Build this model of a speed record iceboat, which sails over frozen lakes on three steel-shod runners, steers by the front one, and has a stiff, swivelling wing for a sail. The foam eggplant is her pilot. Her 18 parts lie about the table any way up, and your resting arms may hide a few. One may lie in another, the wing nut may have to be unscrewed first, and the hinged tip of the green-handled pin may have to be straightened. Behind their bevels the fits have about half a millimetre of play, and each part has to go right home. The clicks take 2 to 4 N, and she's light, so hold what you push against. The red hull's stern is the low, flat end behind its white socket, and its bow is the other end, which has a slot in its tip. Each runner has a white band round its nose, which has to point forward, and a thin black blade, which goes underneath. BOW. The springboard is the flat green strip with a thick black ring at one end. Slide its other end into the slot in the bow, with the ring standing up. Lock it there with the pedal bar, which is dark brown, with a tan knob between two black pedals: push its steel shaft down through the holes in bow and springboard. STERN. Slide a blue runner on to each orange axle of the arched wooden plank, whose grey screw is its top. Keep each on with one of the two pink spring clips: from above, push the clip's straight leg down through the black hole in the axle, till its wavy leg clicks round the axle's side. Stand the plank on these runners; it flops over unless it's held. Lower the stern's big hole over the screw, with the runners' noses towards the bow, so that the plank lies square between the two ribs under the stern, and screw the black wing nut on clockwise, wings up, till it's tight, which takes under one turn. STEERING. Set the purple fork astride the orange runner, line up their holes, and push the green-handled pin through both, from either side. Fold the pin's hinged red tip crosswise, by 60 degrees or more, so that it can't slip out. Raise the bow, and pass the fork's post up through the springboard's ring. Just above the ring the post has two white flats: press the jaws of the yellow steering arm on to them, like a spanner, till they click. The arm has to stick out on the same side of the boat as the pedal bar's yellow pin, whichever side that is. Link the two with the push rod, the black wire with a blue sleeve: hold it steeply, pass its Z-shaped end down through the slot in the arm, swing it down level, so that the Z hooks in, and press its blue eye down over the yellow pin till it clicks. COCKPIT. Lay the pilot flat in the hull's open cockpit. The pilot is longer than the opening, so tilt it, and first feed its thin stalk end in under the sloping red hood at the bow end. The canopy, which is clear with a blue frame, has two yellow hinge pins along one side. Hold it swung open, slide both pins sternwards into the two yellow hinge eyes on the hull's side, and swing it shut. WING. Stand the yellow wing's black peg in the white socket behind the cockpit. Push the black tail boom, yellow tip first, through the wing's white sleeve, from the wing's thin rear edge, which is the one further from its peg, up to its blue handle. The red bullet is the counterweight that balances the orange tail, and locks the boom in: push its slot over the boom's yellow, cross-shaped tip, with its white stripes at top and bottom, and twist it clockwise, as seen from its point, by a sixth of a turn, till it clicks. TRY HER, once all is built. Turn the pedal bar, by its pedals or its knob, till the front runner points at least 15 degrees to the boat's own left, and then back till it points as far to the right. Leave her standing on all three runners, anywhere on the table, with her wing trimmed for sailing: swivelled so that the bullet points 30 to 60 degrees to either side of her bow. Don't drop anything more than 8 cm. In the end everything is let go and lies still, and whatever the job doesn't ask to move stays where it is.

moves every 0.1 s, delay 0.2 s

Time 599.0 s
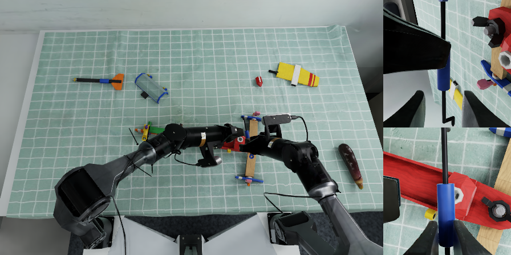C569 R544692313470586541595523521011 L537687318584547525449586510026

L512505504
L507504502
L506504501
L506504501
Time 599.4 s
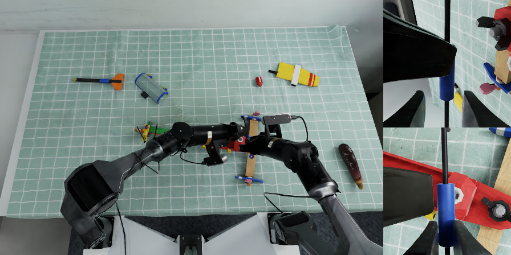C569 R544692313470586541595523521011 L542689319584548525449585509026

L507505502
L506504502
L505504501
L505503501
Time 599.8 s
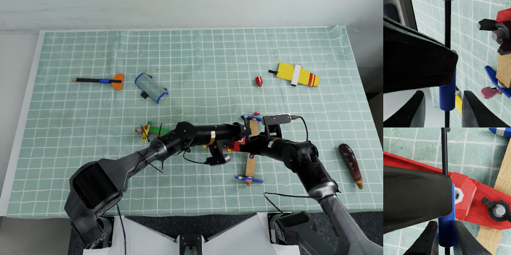C569 R544692313470586541595523521011 L544690320584548524449585509026

L503502501
L502501501
hold
hold
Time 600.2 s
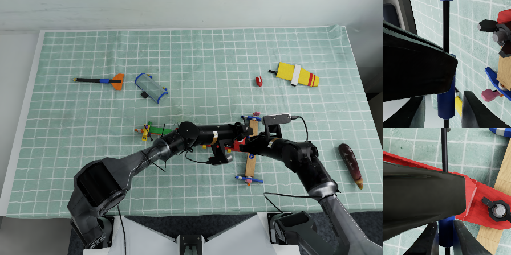C569 R544692313470586541595523521011 L545691320584548524448585509026

L500500500500500500474
L500500499500500500474
L500501499500500500489
L500500499500500500490
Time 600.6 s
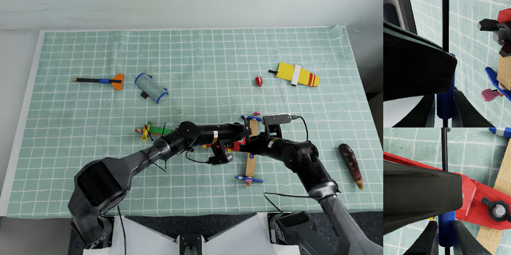C569 R544692313470586541595523521011 L546691320584548524448585509011

L500500499500500500490
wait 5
R500500500500500500517
R500500500500500500517
R500500500500500500512
hold
L498500502
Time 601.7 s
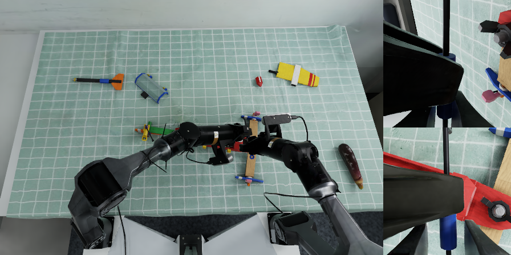C569 R544692313470586541595523521027 L546691320584548524448585509011

L498500502
L498500502
L498500502
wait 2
R501496498
R503491495
R508479494 L504496492496500498490
R512467495501502499500 L509492483492500496490
R513461508503504499500 L510490477487499495490
R513461519504506499500 L512487471485499494490
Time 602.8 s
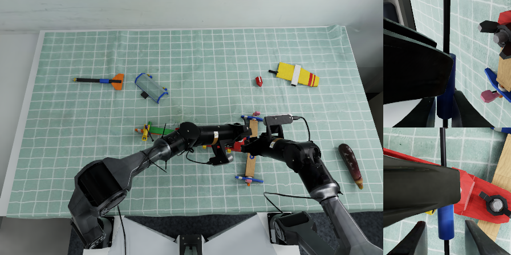C569 R545690311470587540595523520027 L546691320584548524449586507011

R515463528505508499500 L512487468484500494490
R511465535504509501500 L511491466484501494490
R509470535502510502500 L507492471484500494490
R507472535501510502500 L505492475484499495490
